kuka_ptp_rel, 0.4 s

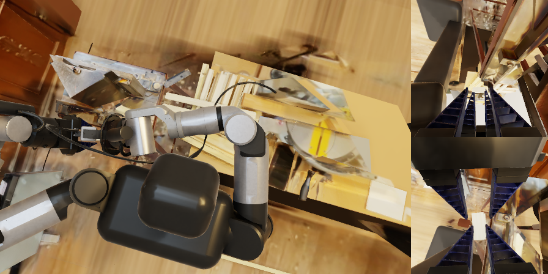R joints -113 -11 72 -99 -91 48 -78, 140 290 234, -18 63 -76, 97 26 -1, 23. L joints 93 66 83 -136 137 68 -4, 132 316 238, 12 -46 -88, 97 26 0, 42. Camera 153 -55 1312, 7 2 -100, 27 -96 0

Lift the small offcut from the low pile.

R: PTP_REL {A1 0.00, A2 0.02, A3 -0.04, A4 -0.02, A5 -0.06, A6 -0.01, A7 -0.06}
R: GRIP(0.0)
L: PTP_REL {A1 0.77, A2 -2.12, A3 0.16, A4 -1.84, A5 -0.43, A6 -1.79, A7 -2.44}
L: GRIP(0.0)
